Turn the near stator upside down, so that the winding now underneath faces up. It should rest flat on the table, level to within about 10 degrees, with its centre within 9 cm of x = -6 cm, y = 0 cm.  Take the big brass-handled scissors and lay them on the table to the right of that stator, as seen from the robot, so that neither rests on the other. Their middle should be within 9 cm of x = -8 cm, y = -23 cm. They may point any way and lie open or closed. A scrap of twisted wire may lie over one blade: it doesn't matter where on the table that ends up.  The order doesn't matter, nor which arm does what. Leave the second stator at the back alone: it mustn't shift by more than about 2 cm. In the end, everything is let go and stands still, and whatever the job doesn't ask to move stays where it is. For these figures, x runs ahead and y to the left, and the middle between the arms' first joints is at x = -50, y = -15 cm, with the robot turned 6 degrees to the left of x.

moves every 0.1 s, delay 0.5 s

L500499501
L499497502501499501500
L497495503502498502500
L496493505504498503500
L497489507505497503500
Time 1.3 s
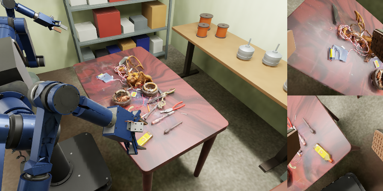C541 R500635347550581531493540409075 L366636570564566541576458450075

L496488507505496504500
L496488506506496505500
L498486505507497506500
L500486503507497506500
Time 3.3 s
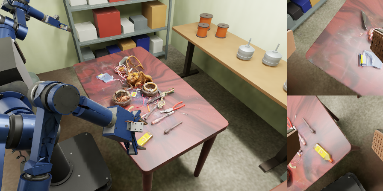C541 R500635347550581531493540409075 L372632562532565569588507453075

L496513488501502505500
L497510491501501503500
L498506495
L499502498
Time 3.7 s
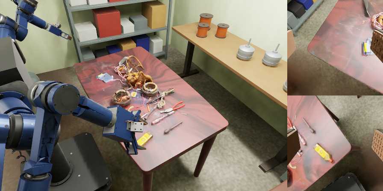C541 R500635347550581531493540409075 L372641554527567569585517450075

hold
hold
hold
hold
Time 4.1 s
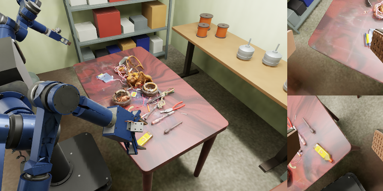C541 R500635347550581531493540409075 L371646549525568569583522448075

L502500499499500500500
L506501497497499500500
L513503493495498500500
L520505489493496500500
L525507486492495500500
L530510482490494500500
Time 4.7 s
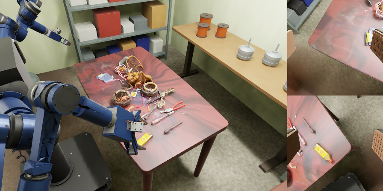C541 R500635347550581531493540409075 L371647549525569569583522448075

L535513478488492500500
L539516476487491500500
L544519472487490500500
L546523469486488500500
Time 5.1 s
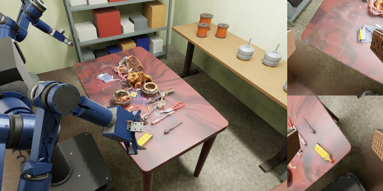C541 R500635347550581531493540409075 L378648546522574563585517450075

L547528466486487500500
L548532464486486500500
L547535462486486500500
L545537462487485500500
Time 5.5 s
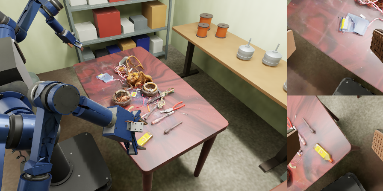C541 R500635347550581531493540409075 L397655534514586549592506462075

L544540462488485500500
L540541462489485500500
L536541464490485501500
L531539466491486501500
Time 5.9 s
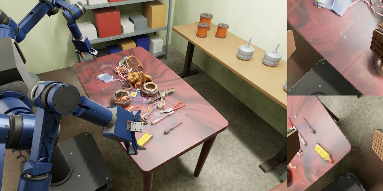C541 R500635347550581531493540409075 L415667521508594533598500479075

L527537468491487500500
L523534472492488500500
L518529477494490500500
L514523483496492500500
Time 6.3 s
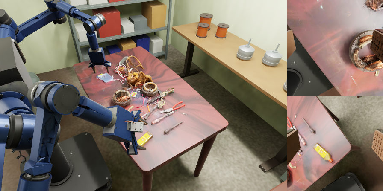C541 R500635347550581531493540409075 L434683505502599517600497503075

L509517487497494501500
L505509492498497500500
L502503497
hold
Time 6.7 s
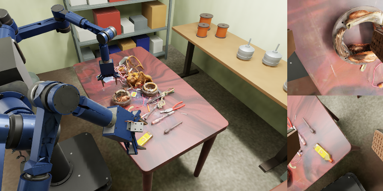C541 R500635347550581531493540409075 L446698493500600505597499523075

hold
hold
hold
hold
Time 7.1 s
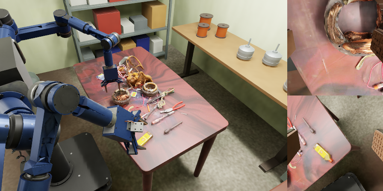C541 R500635347550581531493540409075 L450705488500600501595500531075

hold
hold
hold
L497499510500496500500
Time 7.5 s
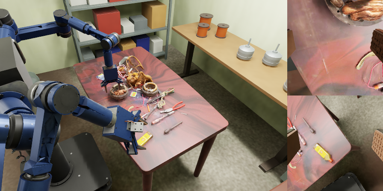C541 R500635347550581531493540409075 L450705488500600500595500531075

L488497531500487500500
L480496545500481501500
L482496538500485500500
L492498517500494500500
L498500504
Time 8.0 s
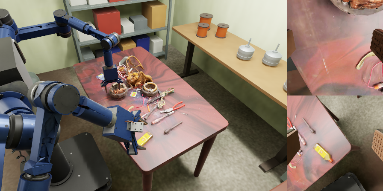C541 R500635347550581531493540409075 L449705488500600500595500531075

hold
hold
hold
L500506501500501500493
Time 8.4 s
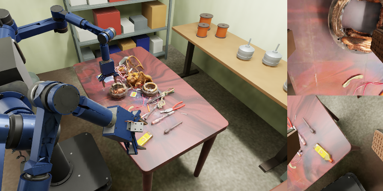C541 R500635347550581531493540409075 L443703502500600500586500551075

L501512502500501500493
L500513503500501500494
L499509501
L499510501500501500491
L500513501500501500491
L500514501500501500493
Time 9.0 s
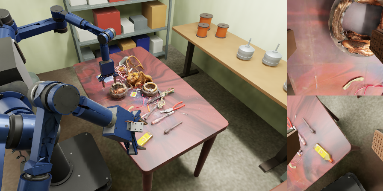C541 R500635347550581531493540409075 L442705503499600500586501551072

L500514501
L500514502
L499514501500501500500
L499514501
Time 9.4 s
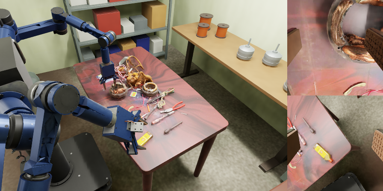C541 R500635347550581531493540409075 L442710503500600500587500549062

L500508501
L500508500
L500513500
L499514500
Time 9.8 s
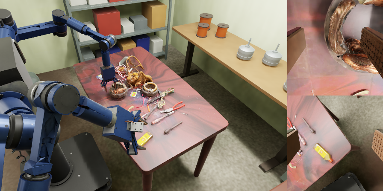C541 R500635347550581531493540409075 L443716504500600500587500549058

L499512500
L500508499
L500505499
L500502500500501500460
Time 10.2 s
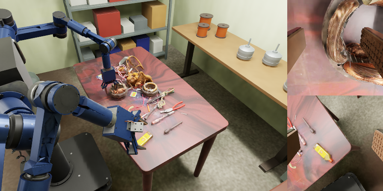C541 R500635347550581531493540409075 L443720504500600500588500548058

L499501500500501500460
L500500500500500500460
L500500500500500500473
L500500500500500500473
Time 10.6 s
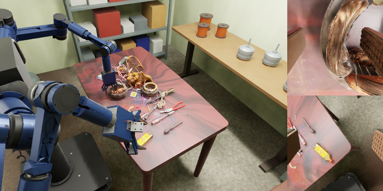C541 R500635347550581531493540409075 L442725504500600500588500548058

L500500500500500500473
L500493500
L500486500
L502478497497498501490
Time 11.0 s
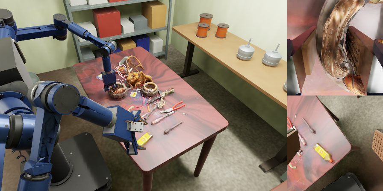C541 R500635347550581531493540409075 L443725505500600500588500547028

L504471497494497502490
L506472496489495503490
L508474493485492504490
L508476494485491505490
L508475493485492505490
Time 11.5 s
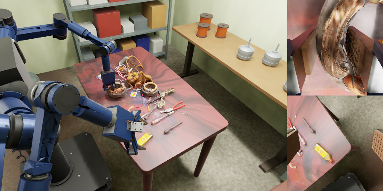C541 R500635347550581531493540409075 L441722503498600499588502547028

L508476493485492504490
L508476492484492504490
L507476493485492504490
L508476493485492505490
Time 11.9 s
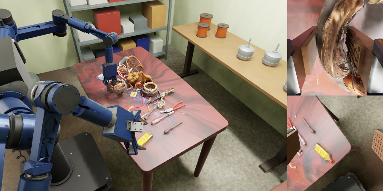C541 R500635347550581531493540409075 L444711501494598481583516554029

L508475492484492505490
L508477492484492504490
L507477493484492504490
L507476492484492505490
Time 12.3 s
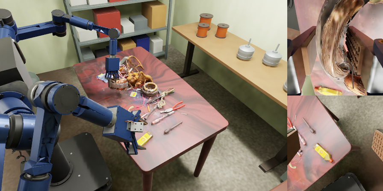C541 R500635347550581531493540409075 L447700497491590458574534558029

L508475492484492505490
L508476492485492504490
L507476493485492504490
L507476493484493504490
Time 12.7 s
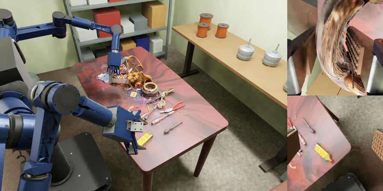C541 R500635347550581531493540409075 L450690494491577436563554556029

L507476492484493504490
L508476493485492505490
L507476493485492505490
L507476493484492504490
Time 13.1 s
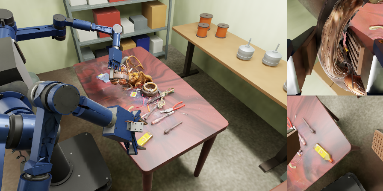C541 R500635347550581531493540409075 L453679490496559419552570549029

L506475493484492504490
L506476493485493504490
L507476494485493504490
L507475493484492504490
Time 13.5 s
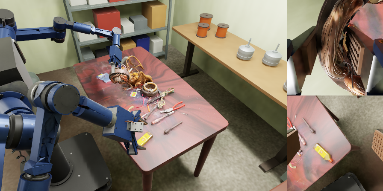C541 R500635347550581531493540409075 L457669487503538408540584536029

L506475493484492505490
L506475494484493505490
L506475494484493504490
L506476494485492504490
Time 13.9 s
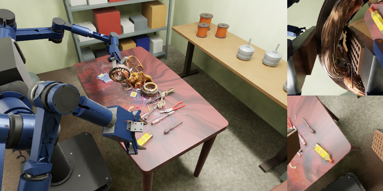C541 R500635347550581531493540409075 L460658484513516402531593519029

L506475494485492505490
L506475494484492505490
L506475494484493504490
L506475494484493504490
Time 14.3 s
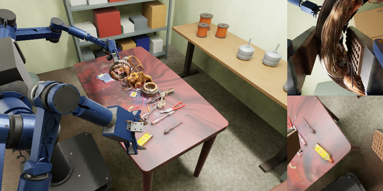C541 R500635347550581531493540409075 L463647481524493403523597499029

L506476494485493505490
L505477494485493505490
L503484495490495503490
L502490497493498502490
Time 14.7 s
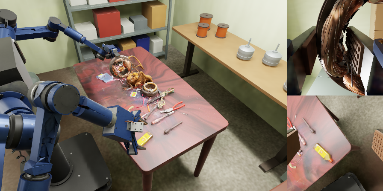C541 R500635347550581531493540409075 L467636478538473411518596479028

L501494499497499500490
L500498499
hold
hold
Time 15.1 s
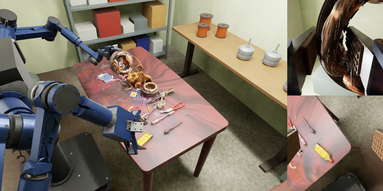C541 R500635347550581531493540409075 L469627475549458424515590460028

hold
R501499502
R504495510502499500500
R507490520503498499500
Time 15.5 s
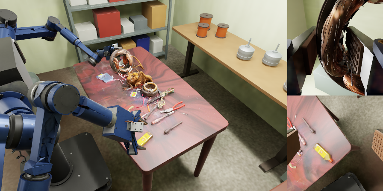C541 R500635347550581531493540409075 L470625475551456426515589457028

R509488529504497500500
R509487540505496501500
R507486551506495502500
R502490561508494504500
R496494569509493507500
R488499576509492510500
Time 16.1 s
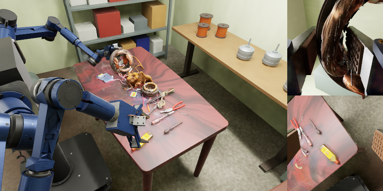C541 R502631354550579536495544410075 L470625475551456426515589457028

R480505579509493512500
R472511582509493515500
R466515579508494517500
R461518575508495518500
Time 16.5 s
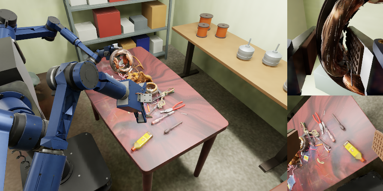C541 R504625378543575549499555417075 L470625475551456426516589457028

R456520570507495519500
R456521560506496519500
R460519550505497517500
R466516540503498514500
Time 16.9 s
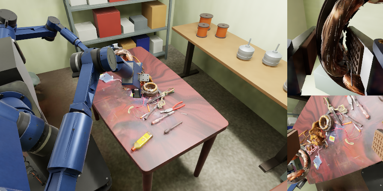C541 R495626413523573565494568427075 L470625475551456426515589457028

R474512527502499511500
R484508515501499506500
R495503505
hold
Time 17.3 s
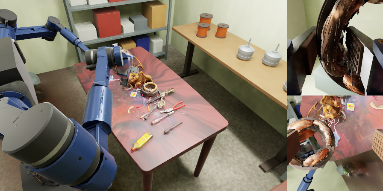C541 R478633442499567574478572434075 L470625475551456426515589457028

hold
hold
hold
R501502502
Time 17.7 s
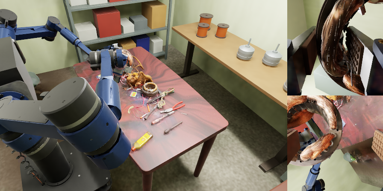C541 R469637452489564576469570436075 L470625475551456426515589457028

R506507508502499497500
R509512515503498493500
R507517519504497492500
R502518521505495492500
R497519521505494492500
R492518518505494493500
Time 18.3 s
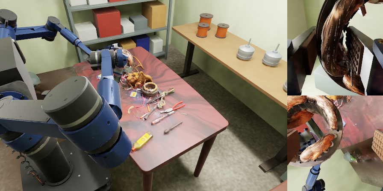C541 R469638453489564576470571436075 L470625475551456426515589457028

R489515514504494495500
R492509507502496497500
R497504502
hold
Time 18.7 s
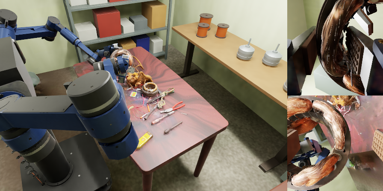C541 R472644462493559580483579441075 L470625475551456426515589457028

hold
hold
hold
R500500500500500500460
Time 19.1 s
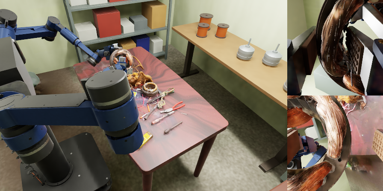C541 R469649467491556583493582444075 L470625475551456426515589457028

R500500500500500500460
R500500500500500500460
R500500500500500500460
R500500500500500500468
R500500500500500500468
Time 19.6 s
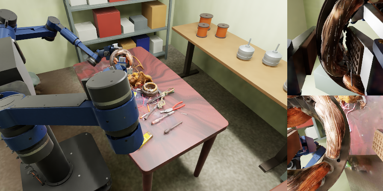C541 R469649467491555583493582444070 L470625475551456426515589457028

R500500500500500500468
hold
hold
hold
